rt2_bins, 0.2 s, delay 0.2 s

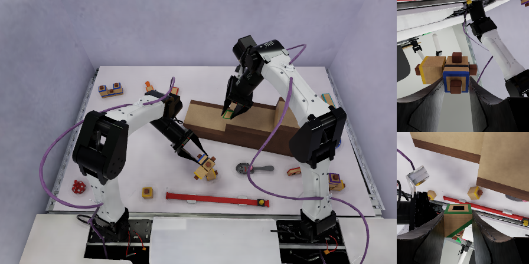R 349 -51 184, 1 38 -92, -20 -91 -37, 31. L 199 40 151, -47 -72 -51, 65 -67 35, 31. Camera -110 32 836, 51 2 -86, 1 -100 -2

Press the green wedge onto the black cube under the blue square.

0 109 137 133 130 141 120 255 128 128 128 128 128 128 255
